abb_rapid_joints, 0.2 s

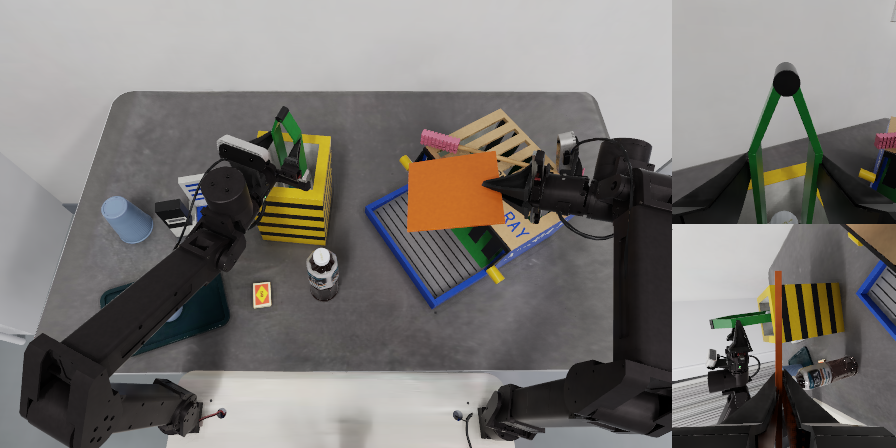R joints -15 89 92 -70 -67 22, 349 -238 320, 39 84 -38, -17 -34 -93, 4. L joints -25 84 57 24 -2 0, 448 105 302, 92 -39 -9, -39 -92 2, 47. Camera 2 8 893, 43 1 -90, 2 -100 0
T_ROB_R: MoveAbsJ [-15.1,88.7,91.5,-70.5,-66.7,21.8], vmax, fine, tool0;
T_ROB_R: g_MoveTo 3.9;
T_ROB_L: MoveAbsJ [-25.1,84.3,57.2,24.4,-1.6,0.0], vmax, fine, tool0;
T_ROB_L: g_MoveTo 47.3;

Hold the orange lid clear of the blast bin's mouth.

T_ROB_R: g_MoveTo 0.0;
T_ROB_L: MoveAbsJ [-25.1,85.1,55.7,26.4,-1.7,0.4], vmax, fine, tool0;
T_ROB_L: g_MoveTo 5.0;
